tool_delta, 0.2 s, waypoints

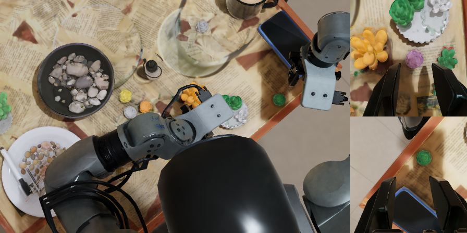R 240 828 190, -5 97 -25, -98 -1 17, 34. L 55 870 116, 40 88 24, 54 -1 -84, 35. Camera 913, 0 99 15, 100 0 0

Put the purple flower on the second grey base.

R500500500500500500501 L499500500500500502500
